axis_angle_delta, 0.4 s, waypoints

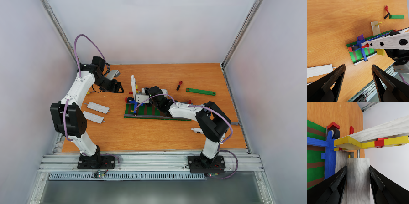R 380 34 148, 76 46 -45, 52 -3 85, 45. L 363 196 194, 18 -45 -87, -37 -86 37, 60. Camera -173 -9 944, 52 0 -85, 0 -100 0

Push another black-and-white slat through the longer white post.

right position: 0.0 0.6 0.0; rotation: 0.71 0.59 -0.38 0.2; gripper: 3.4
left position: 0.0 0.0 0.0; rotation: 0.90 -0.35 0.25 0.1; gripper: 6.0
